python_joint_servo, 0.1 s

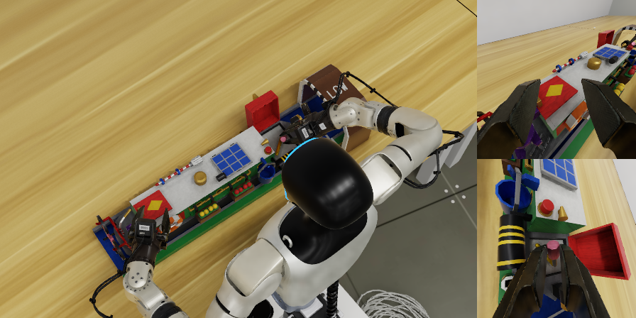R joints -12 -70 42 8 13 -26 29, 274 -175 106, 46 63 -63, 85 -11 51, 13. L joints 11 48 -5 5 -39 -10 -45, 289 176 152, 70 -69 -19, -71 -71 -1, 45. Camera -308 417 1554, 37 -29 -88, -62 -79 0
right.servo_j([-0.205, -1.214, 0.738, 0.142, 0.225, -0.450, 0.501])
right.gripper.move(0.013)
left.servo_j([0.186, 0.835, -0.085, 0.096, -0.678, -0.170, -0.785])
left.gripper.move(0.045)

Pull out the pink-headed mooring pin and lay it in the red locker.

right.servo_j([-0.329, -1.131, 0.770, 0.286, 0.098, -0.529, 0.573])
right.gripper.move(0.000)
